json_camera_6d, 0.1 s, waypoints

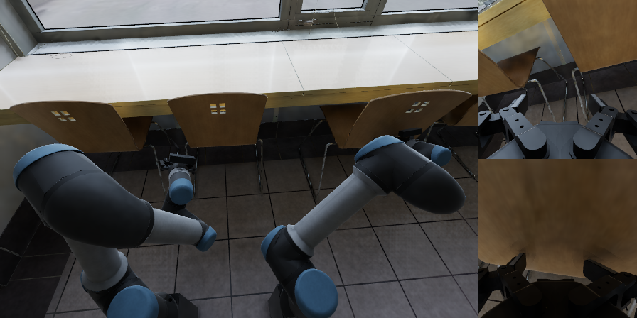R 731 -103 1110, -17 -33 93, 98 -17 12, 85. L -273 10 967, -31 -35 89, 92 13 37, 85. Camera 600, -2 -65 -76
{"right": {"position": [0.731, -0.103, 1.110], "rotation": [-0.121, -0.929, -0.350, 0.979, -0.171, 0.116], "gripper": 0.085}, "left": {"position": [-0.273, 0.010, 0.967], "rotation": [0.243, -0.928, -0.284, 0.921, 0.129, 0.369], "gripper": 0.085}}

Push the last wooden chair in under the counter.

{"right": {"position": [0.732, -0.134, 1.137], "rotation": [-0.131, -0.929, -0.346, 0.977, -0.181, 0.116], "gripper": 0.085}, "left": {"position": [-0.273, 0.010, 0.967], "rotation": [0.243, -0.927, -0.285, 0.920, 0.128, 0.370], "gripper": 0.085}}
